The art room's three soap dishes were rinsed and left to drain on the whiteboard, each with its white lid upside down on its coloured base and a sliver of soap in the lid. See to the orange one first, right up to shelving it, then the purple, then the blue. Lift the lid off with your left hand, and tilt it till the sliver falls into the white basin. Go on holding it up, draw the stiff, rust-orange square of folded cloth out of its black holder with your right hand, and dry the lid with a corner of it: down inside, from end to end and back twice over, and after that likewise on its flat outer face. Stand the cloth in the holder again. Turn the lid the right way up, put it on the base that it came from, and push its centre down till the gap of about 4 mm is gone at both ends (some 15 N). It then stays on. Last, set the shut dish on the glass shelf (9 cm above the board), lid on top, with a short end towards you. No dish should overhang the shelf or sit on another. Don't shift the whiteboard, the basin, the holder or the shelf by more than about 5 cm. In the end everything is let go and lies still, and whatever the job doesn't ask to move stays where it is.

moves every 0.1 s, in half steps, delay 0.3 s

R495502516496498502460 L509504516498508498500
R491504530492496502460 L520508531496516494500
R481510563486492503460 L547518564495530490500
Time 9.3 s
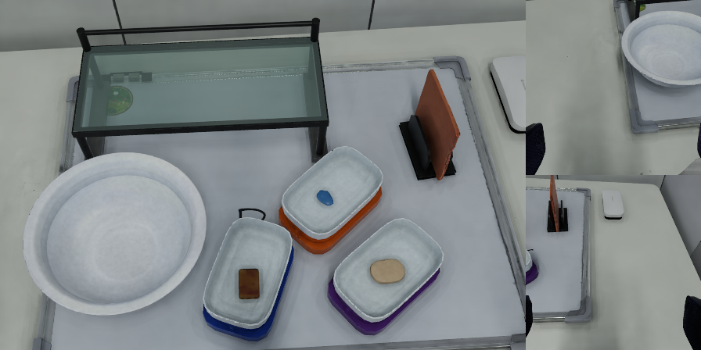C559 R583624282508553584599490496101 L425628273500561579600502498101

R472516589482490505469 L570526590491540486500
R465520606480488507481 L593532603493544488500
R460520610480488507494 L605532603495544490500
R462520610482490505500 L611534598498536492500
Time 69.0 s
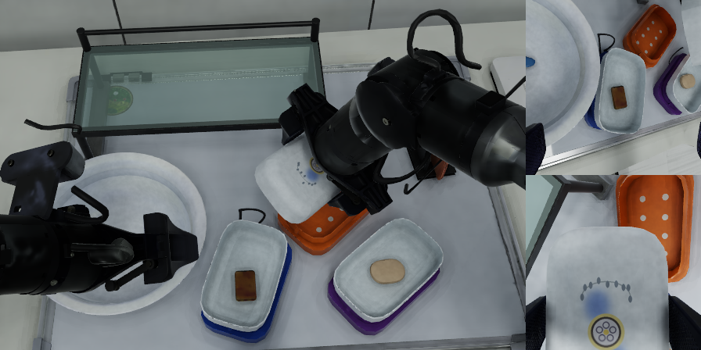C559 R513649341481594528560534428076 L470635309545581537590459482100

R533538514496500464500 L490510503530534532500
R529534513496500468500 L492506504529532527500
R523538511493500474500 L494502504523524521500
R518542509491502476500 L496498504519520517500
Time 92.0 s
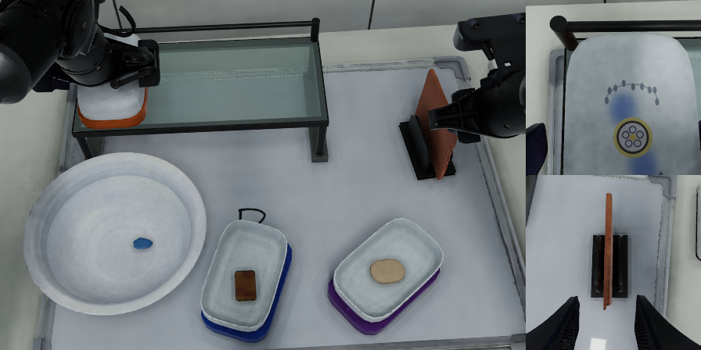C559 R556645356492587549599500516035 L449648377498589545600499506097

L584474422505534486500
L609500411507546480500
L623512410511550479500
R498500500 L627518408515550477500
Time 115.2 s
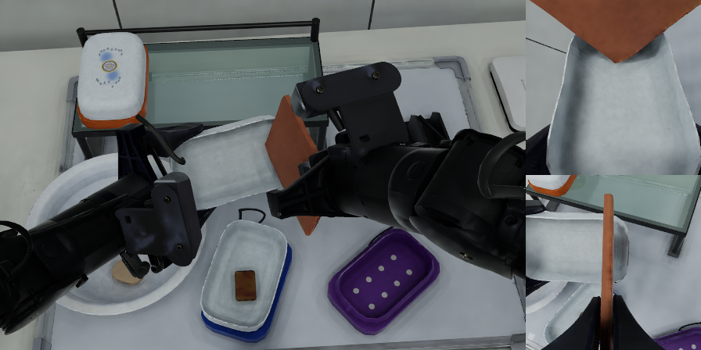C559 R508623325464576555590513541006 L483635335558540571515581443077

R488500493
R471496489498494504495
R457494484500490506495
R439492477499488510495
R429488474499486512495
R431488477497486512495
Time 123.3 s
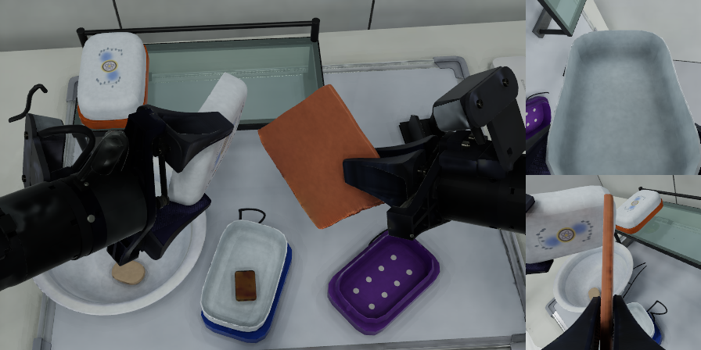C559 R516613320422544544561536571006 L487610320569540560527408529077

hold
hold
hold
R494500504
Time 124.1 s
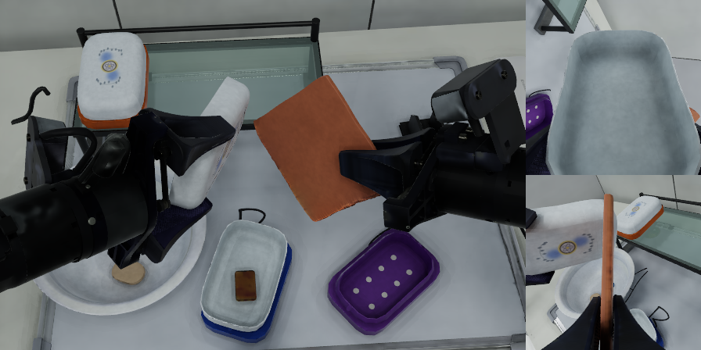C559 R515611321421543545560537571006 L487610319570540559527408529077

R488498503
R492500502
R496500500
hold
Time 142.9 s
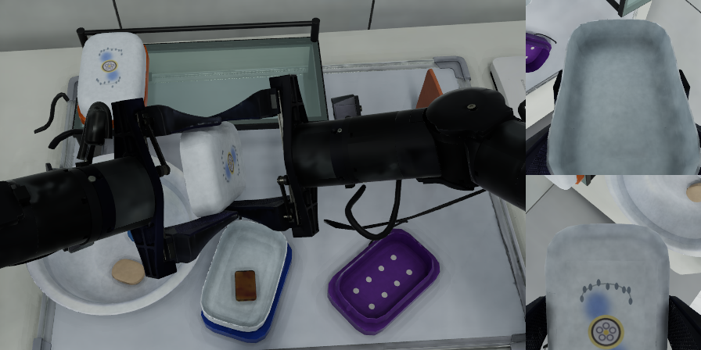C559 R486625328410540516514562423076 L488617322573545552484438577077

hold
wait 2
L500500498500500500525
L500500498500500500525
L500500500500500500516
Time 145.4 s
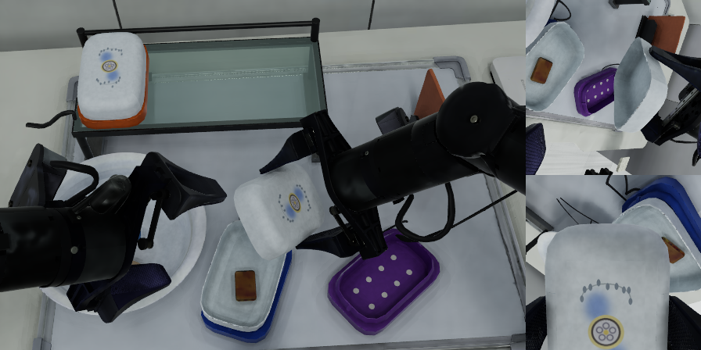C559 R506643325438578511543545422076 L481625309565567537559425531100

R566556495499496450500 L501528486546556550500
R566558495498496452500 L501528490546554548500
R564558495496496452500 L500528492544554546500
R562554495496496454500 L498528492540552544500
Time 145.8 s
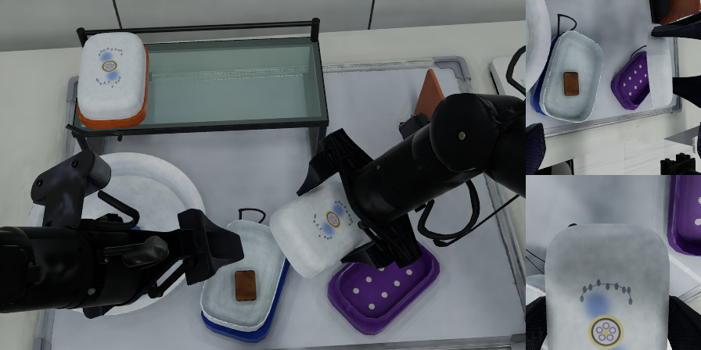C559 R517651324461591510554532422076 L482631304556576534582444492100

R560554493496498456500 L498528492538548542500
R554548493496498460500 L500524494534544536500
R553546491496498462500 L500520496532540532500
R547542490496498466500 L500516498529536527500
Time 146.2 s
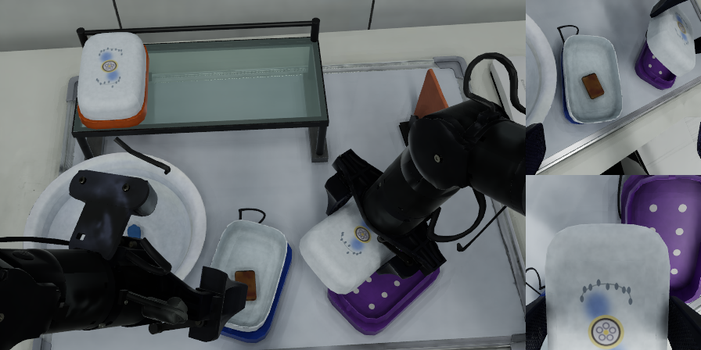C559 R526658324483598509562518423076 L482635301547581535585470457100

R543538490496498470500 L502514498525532523500
R534530492497498476500 L502510500519524517500
R528524493497498482500 L504508502515518513500
R520518495497498486500 L504504504510512506500
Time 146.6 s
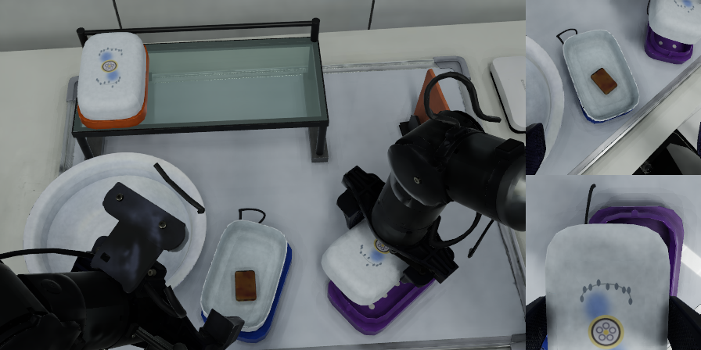C559 R532663323499600509564507423076 L481639300540583537577491437100

R514514495497498490500 L504500504508506502500
R510512495496498492500 L504498504506504500500
R508510494496498494500 L504498504
R508510494496498494500 L504496504
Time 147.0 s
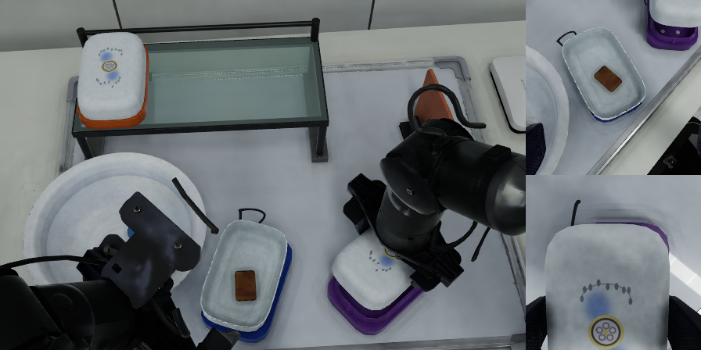C559 R535665323505599509564504424076 L481640299539584539572499431100

R510510495496498494500 L506496504
R508508494496498494500 L504496504
R506506496 L502498502
R502504498
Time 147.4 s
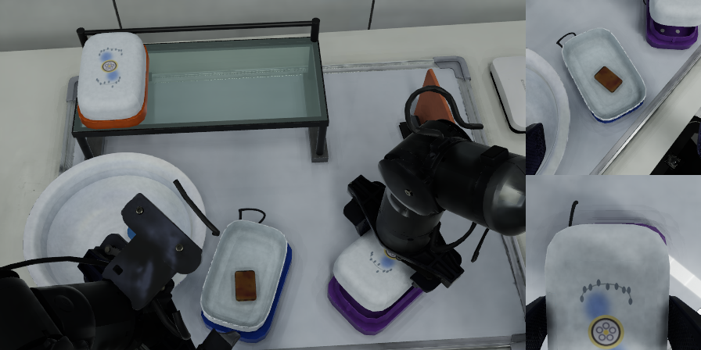C559 R535666322506599508565503424076 L481640300539583539571500430100

hold
hold
hold
hold
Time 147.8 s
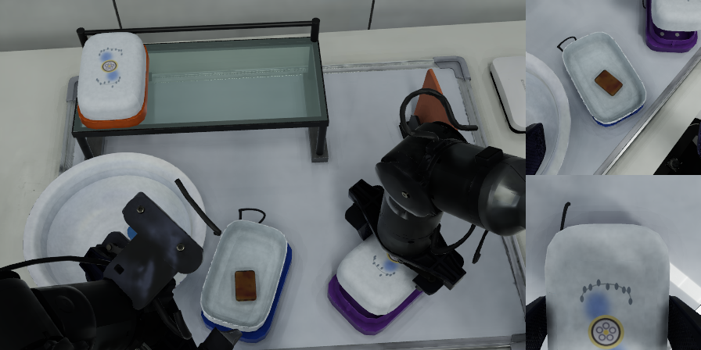C559 R536667322508599507565500424076 L481640300539583540571500430100

R500504500
R500510500
R500516500502502502500
R498520502
R494518502506502500500
R490514501508500498500
R488510499510500497500
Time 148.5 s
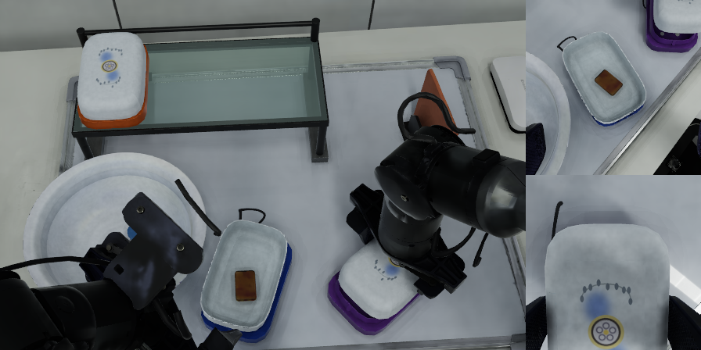C559 R536668321509599506565499424076 L481640300539583540571500430100

R488510499510500495500
R490510499510500493500
R492512500512500491500
R494512500510500491500
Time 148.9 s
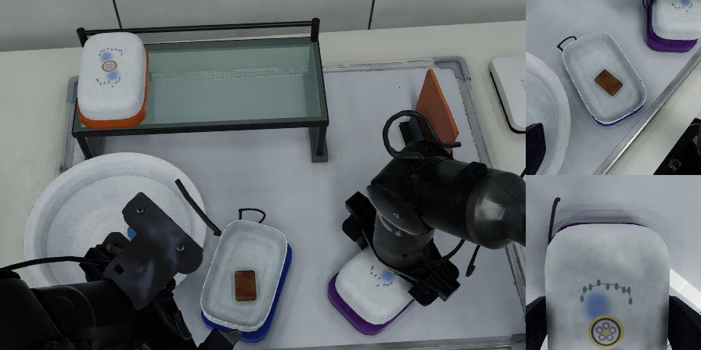C559 R535670320512599510565500424076 L481640300539583540571500430100

R494512500510500493500
R496508500506500496500
R496506500
R496504500
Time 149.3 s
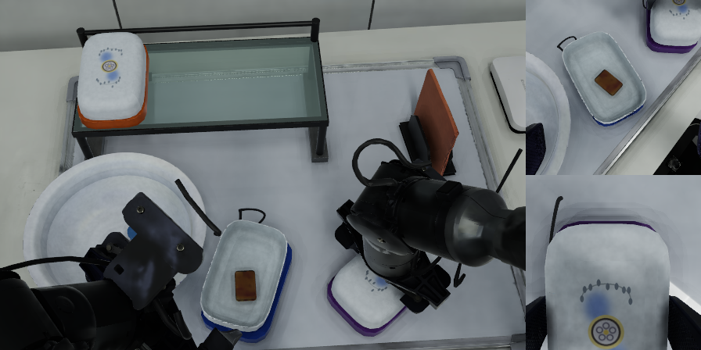C559 R535672320518597516565500424076 L481640300539583540571500430100

R496504500
R496504500
R496504500
R496504500
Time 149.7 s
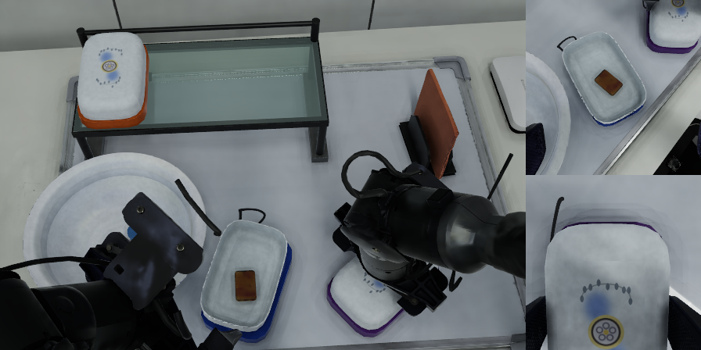C559 R534672320519597517565501424076 L481640300539583540571500430100

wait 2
R498502500500500502520
R498502500500500502520
R500502500500500502512
hold
R502496500
R502496500
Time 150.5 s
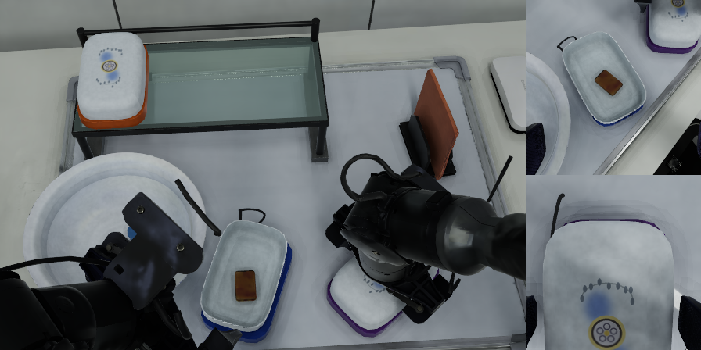C559 R534673320518597518565502424095 L481640300539583540571500430100

R500496500
R500488500
R500480500
R500460500
R500444502
R498438504
R498442502498498502500
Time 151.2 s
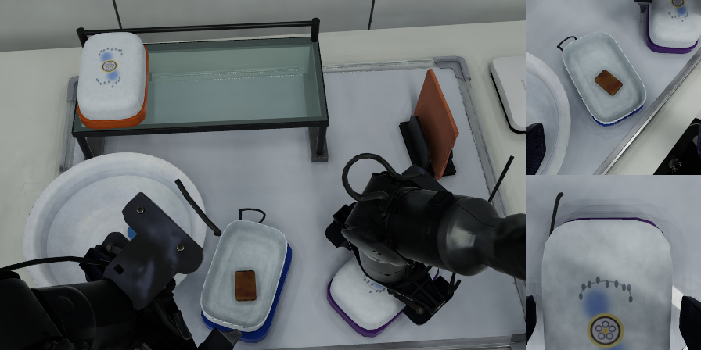C559 R534671320518597517564502424095 L481640300539583540571500430100

R498458500494498506500
R498472500490498509500
R498482502489500511495
R498488502489500513495
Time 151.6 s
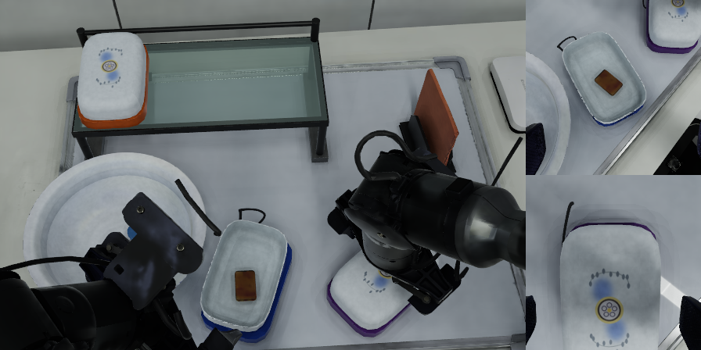C559 R534663320516597516565502424095 L481640300539583540571500430100

R496490504489498513492
R496492504489498515492
R496496504489498513492
R496502504489498513492
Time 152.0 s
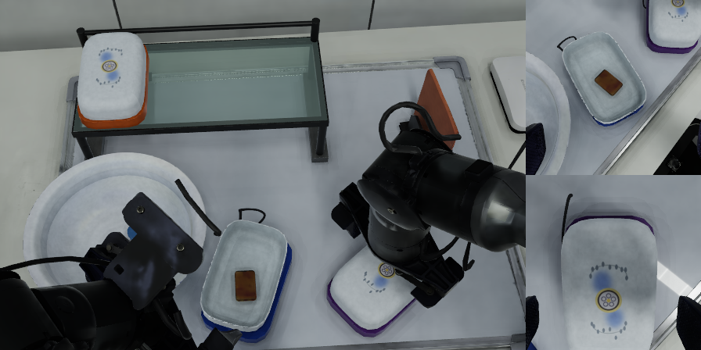C559 R533662319510599509565500424089 L481640300539583540571500430100

R494506506491498512492
R494510506492498510492
R494508508496498508492
R494510508498498506492
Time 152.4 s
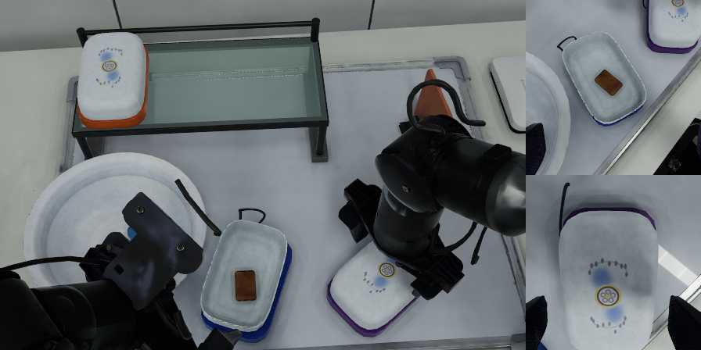C559 R533663319503600503565500424077 L481640300539583540571500430100

R496512510500498504492
R496510508500500504492
R498510508502500502492
R500508506500500502492
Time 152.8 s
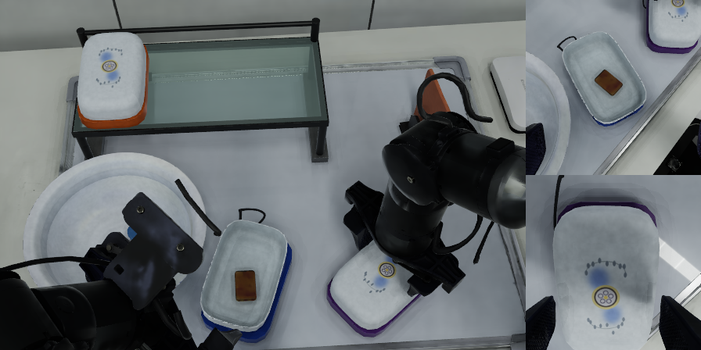C559 R533665319501600500566499424065 L481640300539583540571500430100

R500508504500500500492
R500506502500500500492
R500506502500500500492
R500504502500500500492
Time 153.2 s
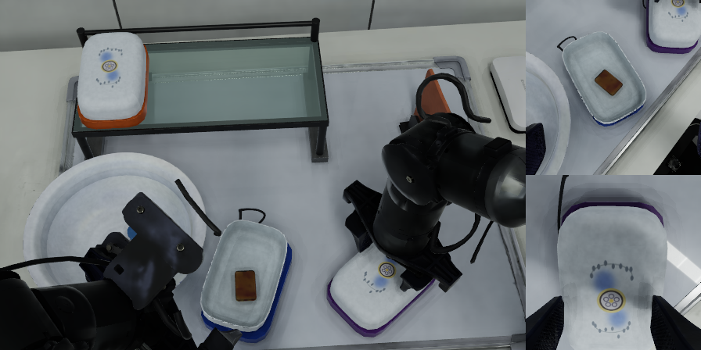C559 R533665319500600500565500424054 L481640300539583540571500430100

R500504502500500500492
R500504502500500500492
R500502502500500500492
R502500502500500500492
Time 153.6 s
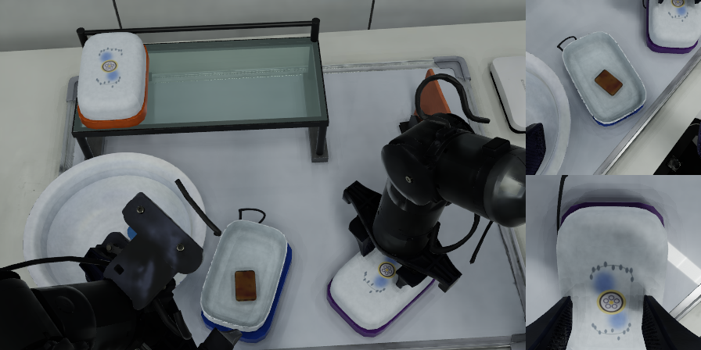C559 R533666319500600500565500424042 L481640300539583540571500430100

R502500500500500500492
R502500500500500500492
R500500500500500500492
R500500500500500500492
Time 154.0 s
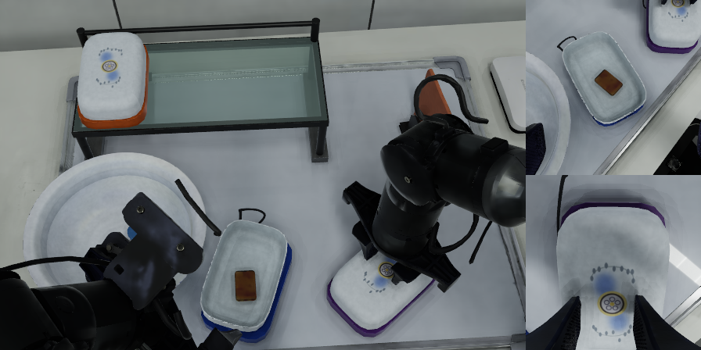C559 R533666320500600500565500424030 L481640300539583540571500430100

R500500500500500500492
R500500500500500500492
R500500500500500500492
R500500500500500500493
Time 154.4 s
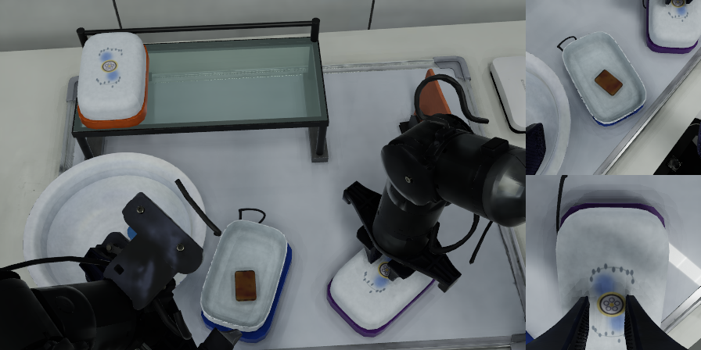C559 R533666320500600500565500424019 L481640300539583540571500430100

R500500500500500500494
hold
hold
hold
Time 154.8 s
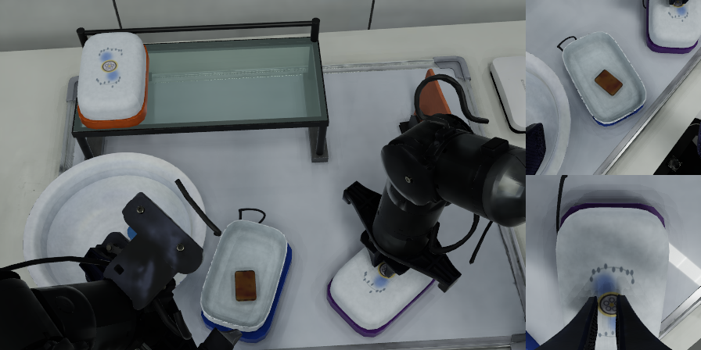C559 R533666320500600500565500424007 L481640300539583540571500430100

hold
R500506500
R500510500
R502520498
R504526496498500498500
R509530488494500496500
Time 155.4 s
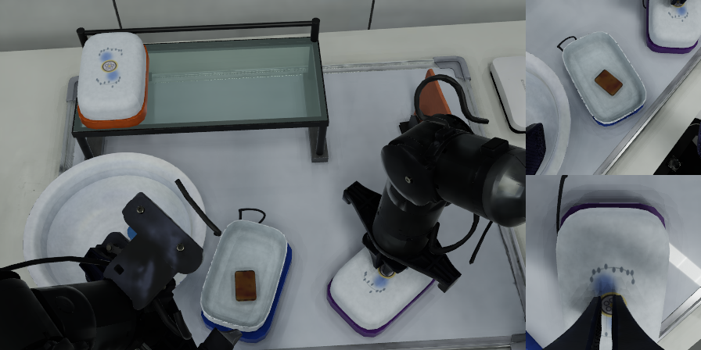C559 R533667320500600500565500424005 L481640300539583540571500430100

R511536483490500494500
R511536483490500494500
R513538477488500493500
R515540475486500491500
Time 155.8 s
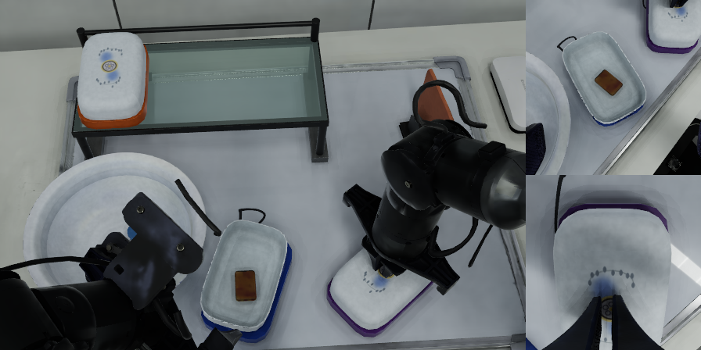C559 R533669320500600500565500424005 L481640300539583540571500430100

R517544471484500491500
R519546471485500489500
R522550469483500489500
R522552465483500489500
R524556463481500487500
R524554463481500487500
R524552463483500489500
R524550465483500489500
R524550465483500489500
R524550465483500489500
R524550465483500489500
R524550465483500487500
R524550465483500487500
R519540471486500491500
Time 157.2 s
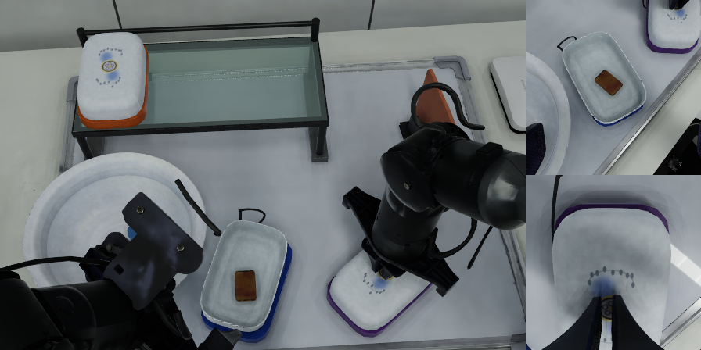C559 R533669320500600500565500424005 L481640300539583540571500430100

R515532477488500493500
R507514488494500496500
R500498500500500500500
R506480508504494498500 L512506505
R509462516508486498500 L524510509498500502500
R526446541518466497531 L559524523496502502500
R543432566528450495531 L590532539496504502500
R556428581534436492518 L616540548496506500500
R560428589539430488500 L626544550498506500500
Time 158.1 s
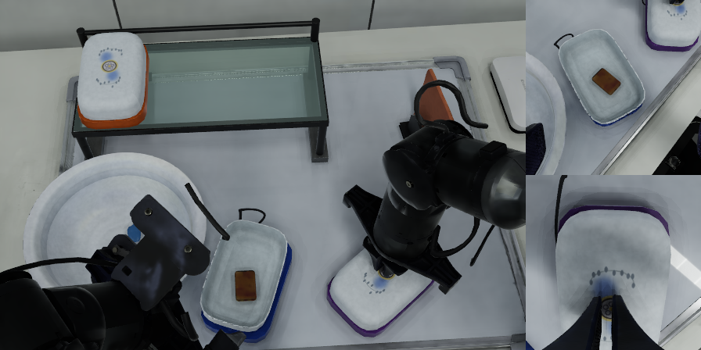C559 R534666321499600502570502429017 L484643300538585538571500430100

R557430593541428486500 L628546550498506500500
R555430595543428486500 L628546548
R549434593543432486500 L620546546500504500500
R546436588543436486500 L614544544
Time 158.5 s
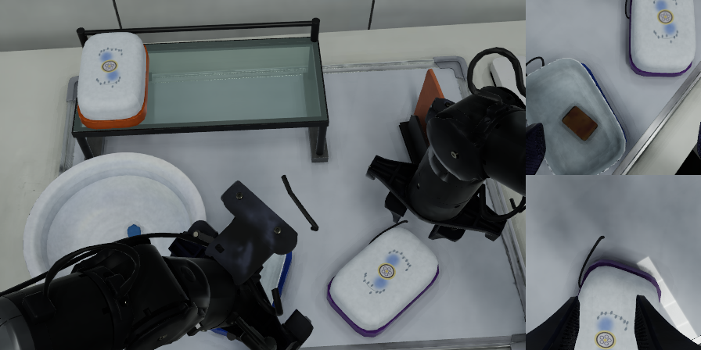C559 R544657333500598519591508459035 L503651308537587534569499427100

R536444580539444488500 L598536537502504498500
R530450572535452488500 L584532532
R519460559528464491500 L563524525
R511464551524472493500 L551518521
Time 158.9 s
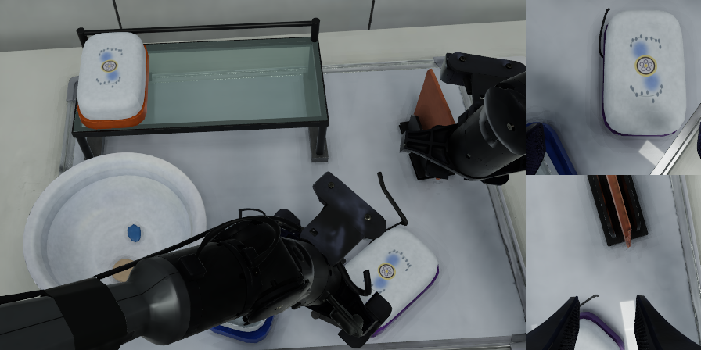C559 R552650346497593536600506495035 L522660315537587533567499426100

R506470538518480497500 L533512514
R502474530516486499500 L524508509
R499480522510492501500 L512502507
R497484516508496500500 L506498504
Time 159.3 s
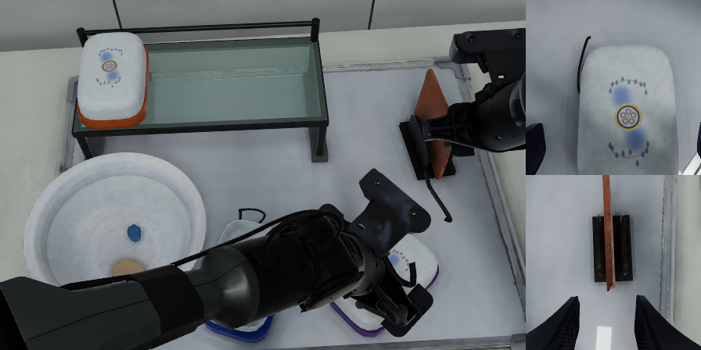C559 R556647353493589545599501513035 L531665318538586533567499425100

R497486512506498502500 L502496504
R497486512 L500496502
R495486512 L500496502
R495488512 L500496502
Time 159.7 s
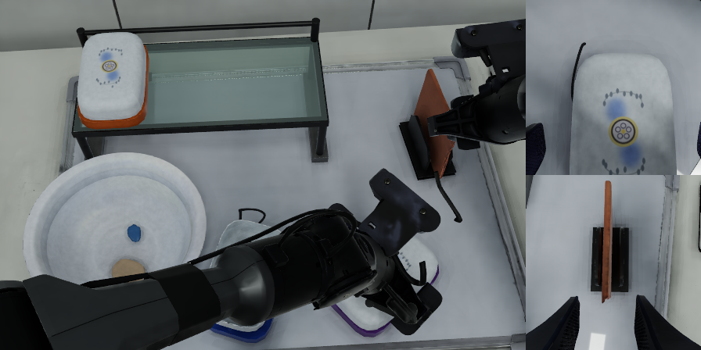C559 R556646355492588547599500517035 L533666319538586533567499425100

R496490510 L502496502
R498492506
R498496502
hold
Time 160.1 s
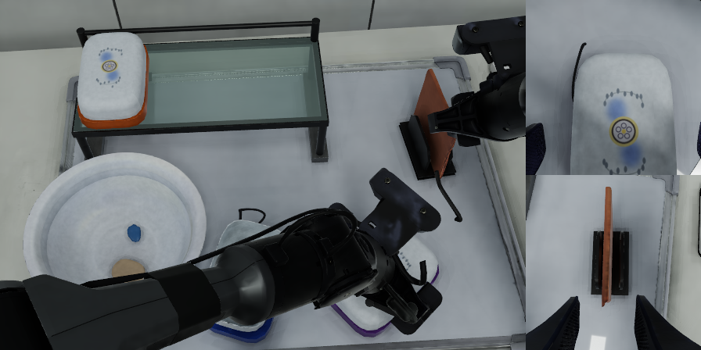C559 R556645356491587549599501517035 L533665319538586533567499426100

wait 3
L500508500
L502514500500502500500
L502532500
L506544502502504500500
L506550502
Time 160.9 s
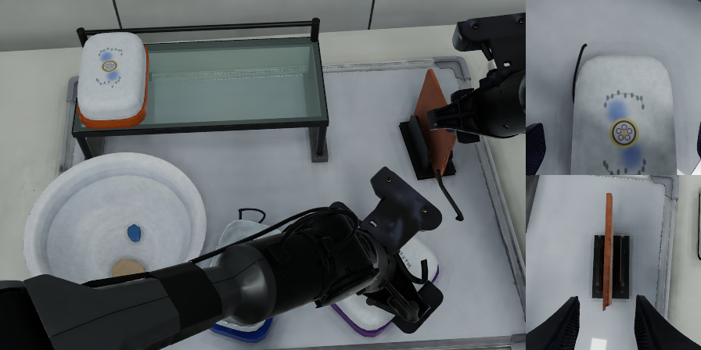C559 R556645356491587549599501517035 L533666319537587533567499426100

L504552502
L502538500
L502526500
L500512498
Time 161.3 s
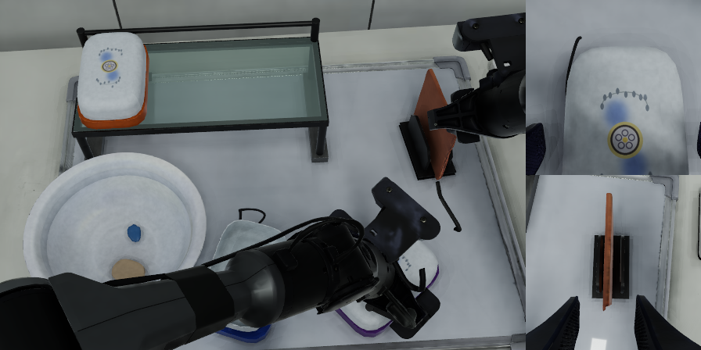C559 R556645356491587549599501517035 L533673319537587533566500425100

L500506498
L498504498
L500504498
L500504498500502498495
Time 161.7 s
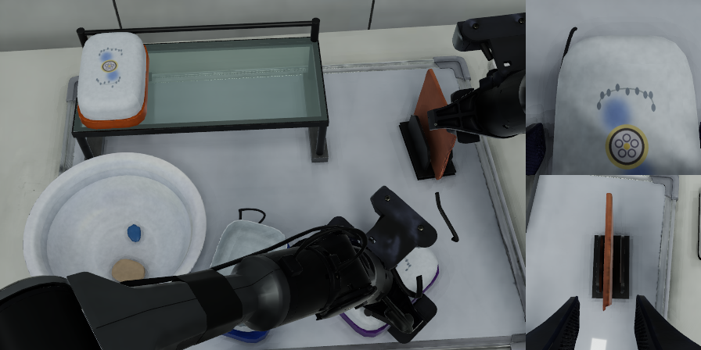C559 R556645356491587549599501517035 L534675319537587533566500425100

L500502498500502498495
L498502498500502500490
L498500500500500500490
L500498502500500500490
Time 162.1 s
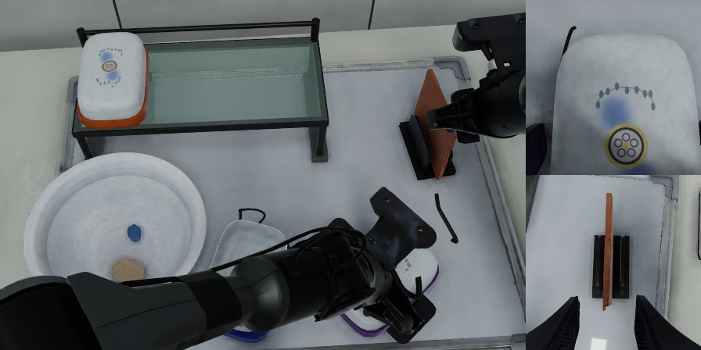C559 R556645356491587549599501517035 L534676319538587533565500424096

L500498502500500500490
L500498502500500500490
L500498502500500500490
L500498502500500500495
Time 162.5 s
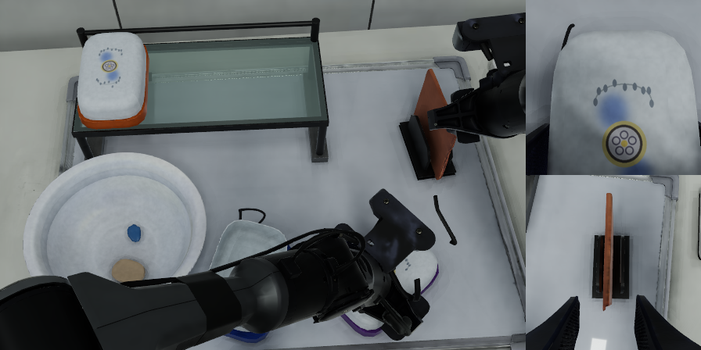C559 R556645356491587549599501517035 L534676319538587533565500424084

L500498502500500500495
L500498500500500500495
L500498500500500500505
hold
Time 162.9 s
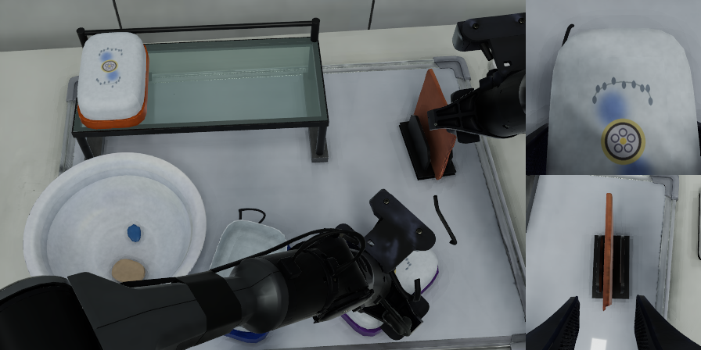C559 R556645356491587549599501517035 L534676319538587533565500424083

hold
L500486502
L498472504
L479446519500490500500
L464418536502482500500
L443398567504468498500
L425394588506460496500
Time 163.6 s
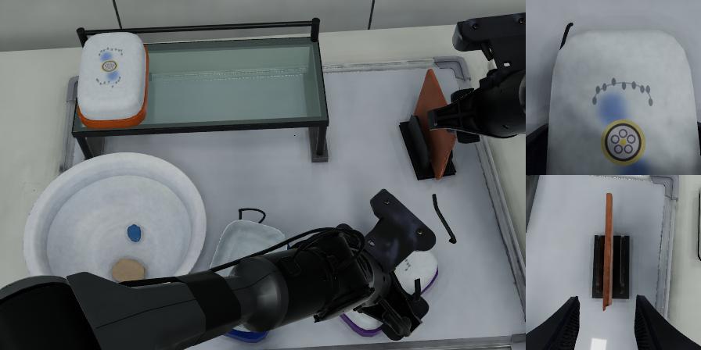C559 R556645356491587549599501517035 L532675319536588532565501424083

L411398600506454496500
L403406601506452498500
L401416603506452498500
L399422605506450500500
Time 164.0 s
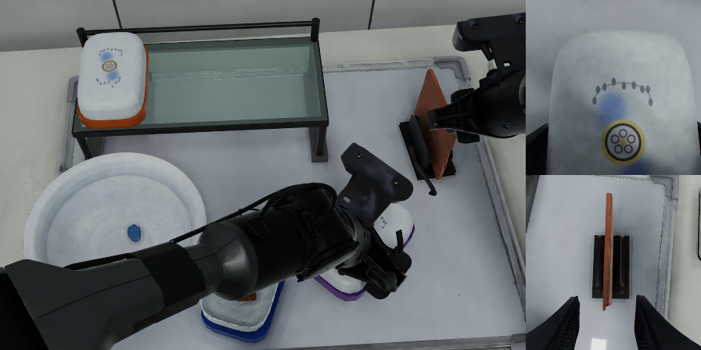C559 R556645356491587549599501517035 L522661330529587539578502437083

L396438609504450498500
L394448609502450498500
L399466607500452498500
L403484601498454500500
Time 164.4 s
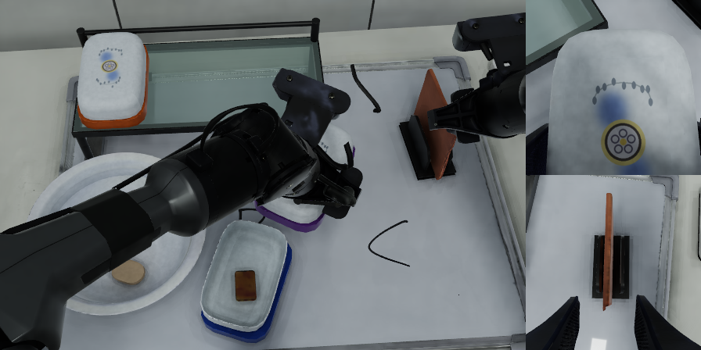C559 R556645356491587549599501517035 L506650347518587547592503460083

L411494590498458500500
L420496580498462500500
L431496567500468498500
L439494559500472498500
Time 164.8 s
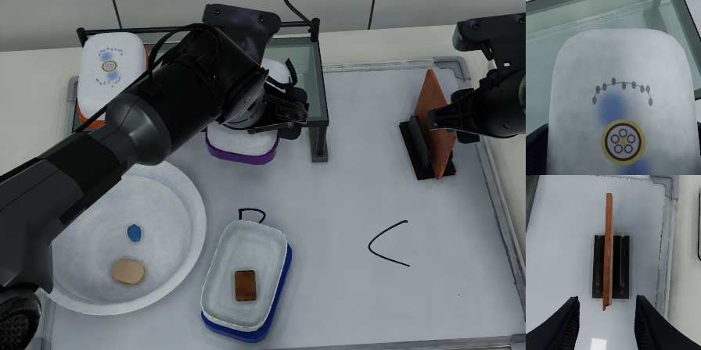C559 R556645356491587549599501517035 L490646364506587549599501485083

L454502548502478498500
L464508538502482498500
L479522529502488500500
L489530525502494500500
